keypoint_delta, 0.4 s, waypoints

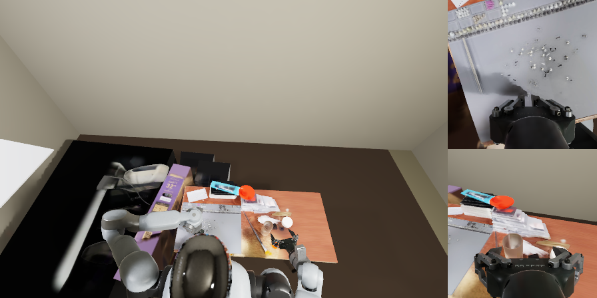R 318 1168 345, -17 58 80, 98 0 21, 102. L -147 1321 362, 0 100 0, 95 0 -32, 14. Camera 1337, 1 79 62, 100 -1 0

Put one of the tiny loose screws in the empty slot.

L501508500495500501503500499
